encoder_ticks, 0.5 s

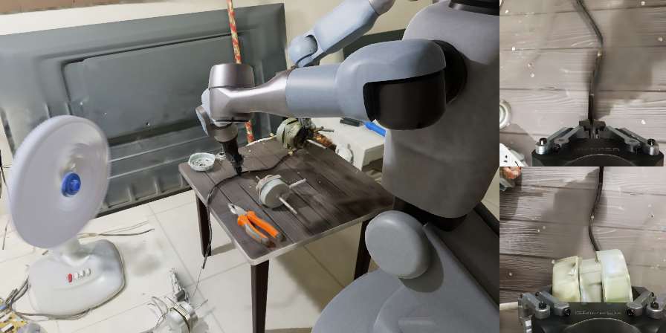R joints -137 -69 63 65 66 -21 -44, 572 -194 507, -1 9 -100, 99 -15 -2, 93. L joints -15 -79 79 -41 -29 8 49, 625 9 424, 8 -32 -94, -97 19 -15, 6. Camera -285 779 1196, 63 -57 -53, -67 -74 0
487,1262,2766,2789,2802,1815,1544,93,1879,1150,2944,1579,1717,2136,2611,6

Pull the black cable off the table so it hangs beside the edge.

487,1262,2767,2789,2802,1815,1544,52,1864,1172,2942,1554,1718,2142,2617,0
